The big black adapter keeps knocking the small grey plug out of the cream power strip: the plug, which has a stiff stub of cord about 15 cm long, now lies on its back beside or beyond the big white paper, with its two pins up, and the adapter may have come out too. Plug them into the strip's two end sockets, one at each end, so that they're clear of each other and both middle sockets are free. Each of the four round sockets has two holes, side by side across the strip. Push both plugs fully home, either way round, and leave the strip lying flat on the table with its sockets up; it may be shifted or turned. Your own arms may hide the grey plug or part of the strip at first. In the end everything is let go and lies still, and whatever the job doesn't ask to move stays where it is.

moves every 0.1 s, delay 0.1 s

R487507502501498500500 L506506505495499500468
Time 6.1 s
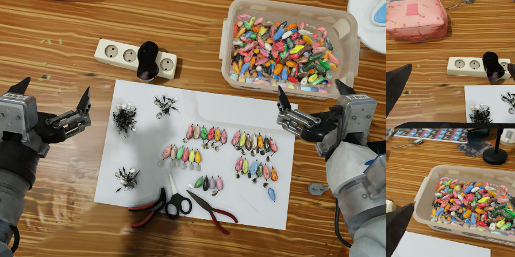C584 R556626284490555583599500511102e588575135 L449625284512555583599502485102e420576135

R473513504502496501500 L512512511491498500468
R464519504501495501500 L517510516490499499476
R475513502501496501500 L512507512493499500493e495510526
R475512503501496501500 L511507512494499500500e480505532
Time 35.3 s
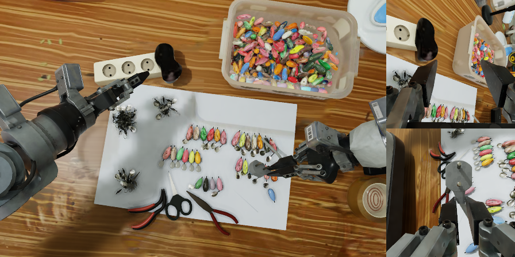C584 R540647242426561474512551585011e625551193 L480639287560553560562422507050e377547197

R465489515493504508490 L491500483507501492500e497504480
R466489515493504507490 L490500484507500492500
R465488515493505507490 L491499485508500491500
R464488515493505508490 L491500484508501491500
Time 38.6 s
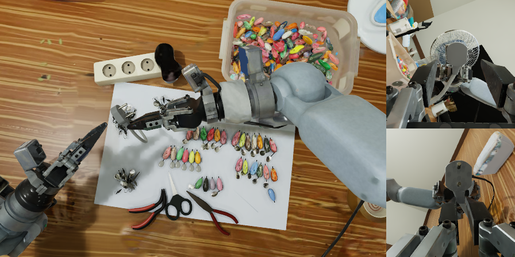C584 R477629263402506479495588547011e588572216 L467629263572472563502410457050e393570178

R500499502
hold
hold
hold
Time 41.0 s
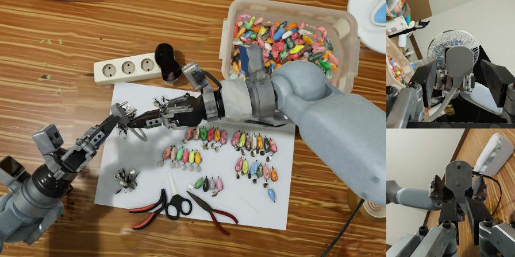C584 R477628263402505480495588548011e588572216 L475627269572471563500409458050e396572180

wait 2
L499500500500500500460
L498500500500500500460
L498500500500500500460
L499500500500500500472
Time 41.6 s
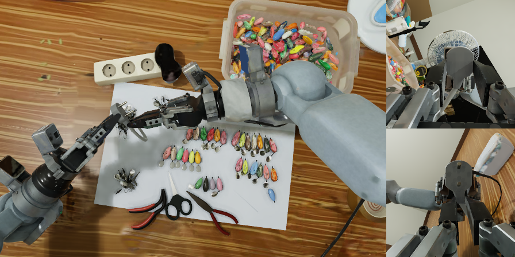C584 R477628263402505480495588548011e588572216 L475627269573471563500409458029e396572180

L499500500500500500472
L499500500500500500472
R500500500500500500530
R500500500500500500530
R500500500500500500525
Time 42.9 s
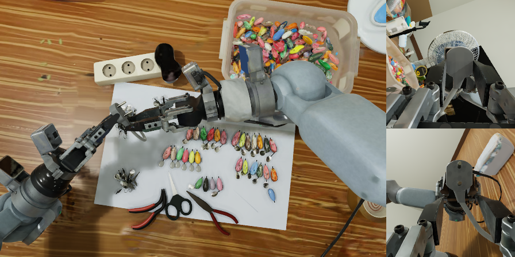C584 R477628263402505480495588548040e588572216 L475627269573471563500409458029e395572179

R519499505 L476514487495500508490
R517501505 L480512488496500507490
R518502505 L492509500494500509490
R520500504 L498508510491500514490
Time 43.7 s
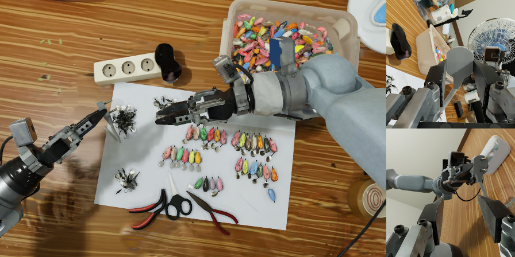C584 R491627267402504480494588548040e593569217 L465636274575513565535409479029e379555178

R501503499 L498503516491500516490
R501502499 L499502516491501516490
L500502515490501515490
L498503517491500515490
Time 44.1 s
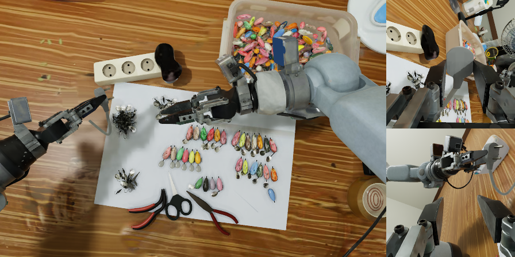C584 R491627266402505479494588548040e593567218 L463640280568540561556418492029e374547181

L499503517491501515490
L498504517490501516490
Re503495505 L497503519491500516490
Re503494506 L498503519491500516490
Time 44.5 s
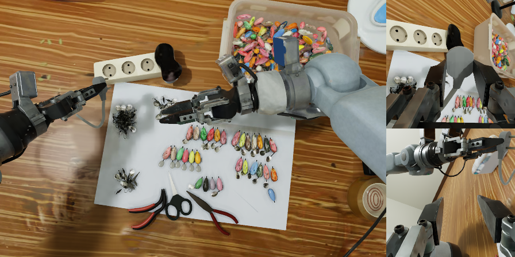C584 R491627267402504480494588548040e594567218 L460644287555564554575434502029e374545187

L499504518491500515490
L498503519491501515490
L497506518490501516490
L496507519491500516490e520519528
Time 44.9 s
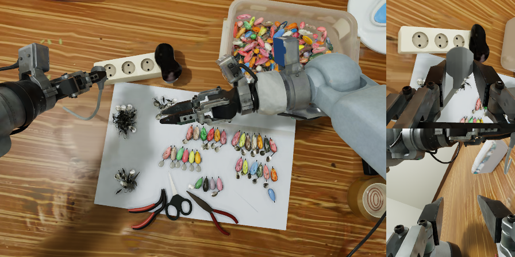C584 R492628266402505479495588548040e594566219 L459647293538582543588454510029e378549196

L496509518491500516490e524519531
L495512518490499516490
L495515519490499516490
L495519515491499516490
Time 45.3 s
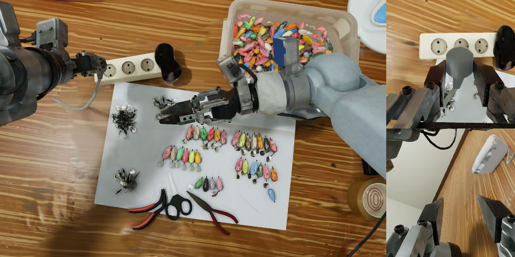C584 R491627266402505479495588548040e594566220 L458652299516594531597478514029e388555208

Re502495505 L496514509494500510490
Re502495505 L497513504496500506490e511496521
L494515503497499506490e508494519
L497514502497500506490
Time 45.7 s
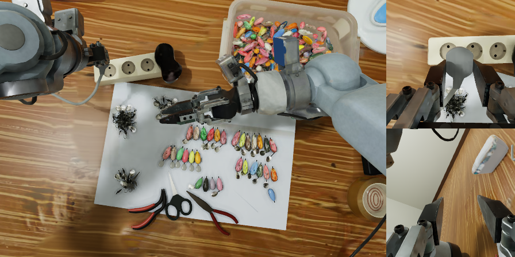C584 R492628266402505479495588548040e594565221 L457657302505597525598491516029e396557218

L498512501497500505490
L497510501498500504490
L497509501498500503490e506495512
L497508501498500503490e505493513
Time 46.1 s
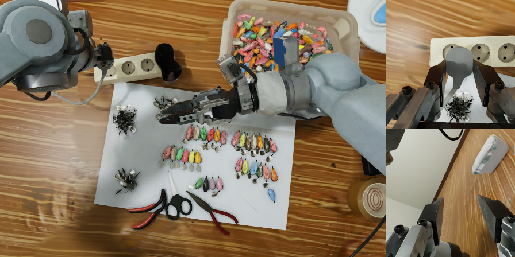C584 R491628266402505479495588548040e594565221 L457661302500598521599496516029e400557222

L496507503498500504490
L498507501498499503490
L498505500
L498502499
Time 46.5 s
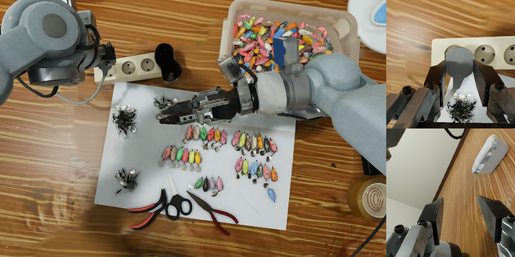C584 R491628266402505479495588548040e594565221 L457664303497598520599500516029e403556225

L498501499
hold
Le499496503
L499504499
L498506500e500500500
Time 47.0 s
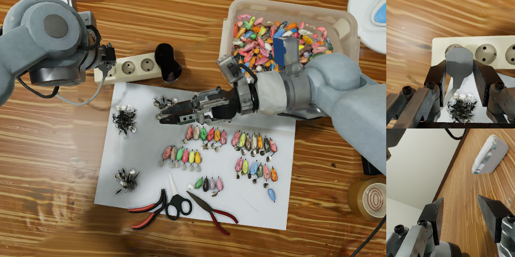C584 R491627266402505479495588548040e594565221 L456664302497598519599500516029e403556226

L498508499
L499510498
L499510497500500499490
L499510497
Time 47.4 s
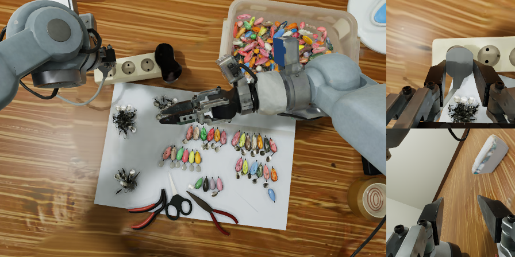C584 R491627266402505480495588548040e594565221 L456667302497598520599500516029e403556226

L498510498e499495504
L499509499e500494506
L499507500
L500505500
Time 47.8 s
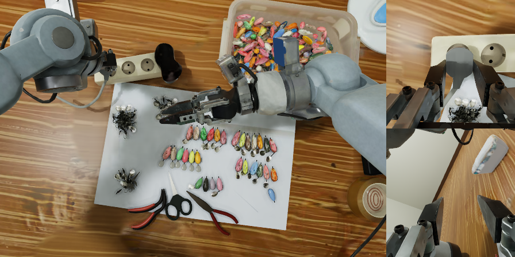C584 R491627266402505480495588548040e594565221 L456670302497598520599499516029e404555227

L499505500
L500505500
L500506499
L500507499e501496505
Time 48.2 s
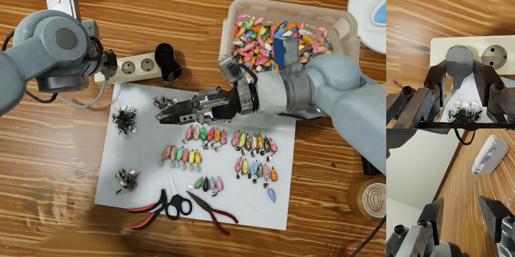C584 R491627266402505480495588548040e594565221 L456672302497598520599499516029e405555228

L500507499e501495505
L499507499
L499507499
L499507500
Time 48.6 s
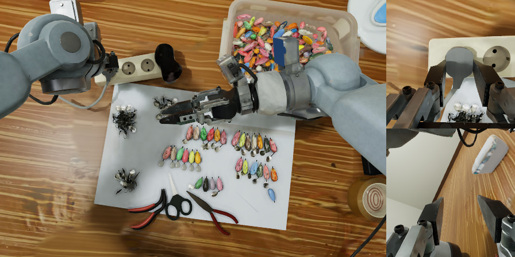C584 R491627266402505480495588548040e594565221 L456674302497598520599499516029e406555229

L500507499
L500507498
L500508497
L499510496
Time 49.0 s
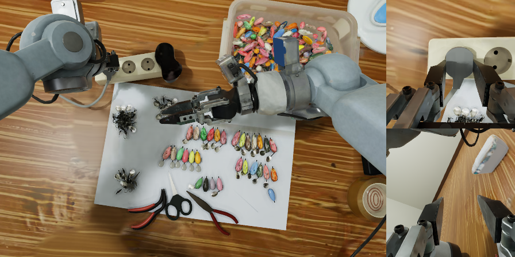C584 R491627266402505480495588548040e594565221 L456675303497598520599499516029e406555229

L499508495e501497503
L499505496e499496503
L499505496
L499505495
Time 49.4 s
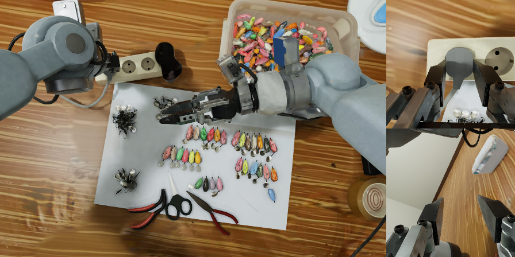C584 R491627266402505480495588548040e594565221 L456676303497598520599499516029e407555230

L499505495
L499505495
L499505495
L499505495
L499504495500500500522
L499503495500500500522
L499503495499500500519
L500502497499500500506
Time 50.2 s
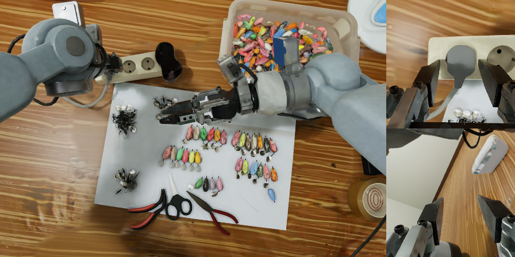C584 R491627266402505480495588548040e594565221 L456676303498598521599499516049e406554230

L500482496
L500462494
L503448498
L507447498
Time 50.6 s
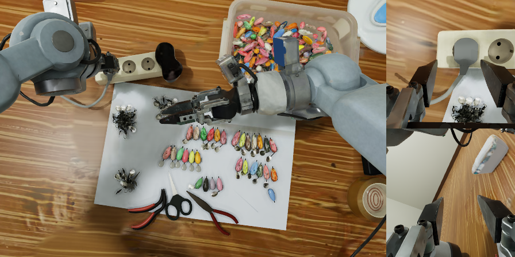C584 R491627266402505480495588548040e594565221 L454665300496598519599500517049e401551229

L506468498
L504489500
L501500498
L500501498
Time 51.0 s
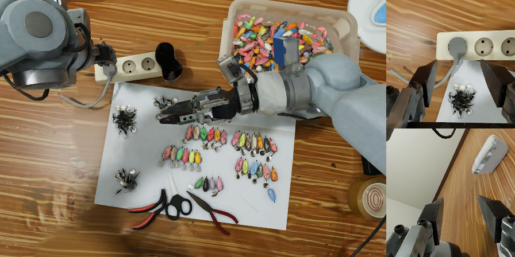C584 R491627266402505480495588548040e594565221 L456657300498598520599499516049e397547228

L500501498
L500501498
hold
hold
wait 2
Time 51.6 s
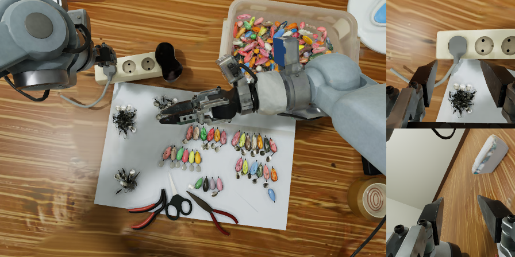C584 R491627266402505480495588548040e594565221 L456657300497598520599499516049e397547228

hold
hold
hold
hold
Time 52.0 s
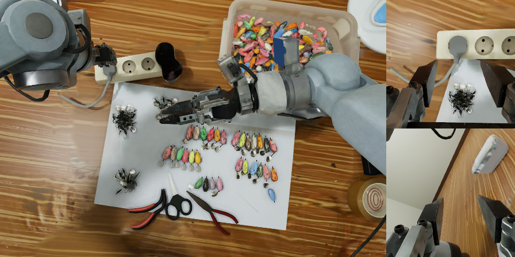C584 R491627266402505480495588548040e594565221 L456657300497598520599499516049e397547228

hold
hold
hold
hold
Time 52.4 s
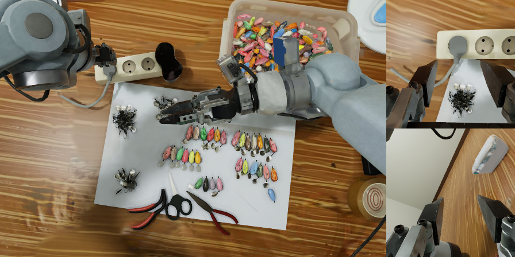C584 R491627266402505480495588548040e594565221 L456657300497598520599499516049e397547228

hold
hold
hold
hold
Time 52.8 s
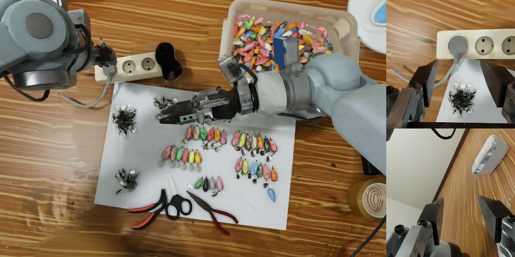C584 R491627266402505480495588548040e594565221 L456657300497598520599499516049e397547228

done
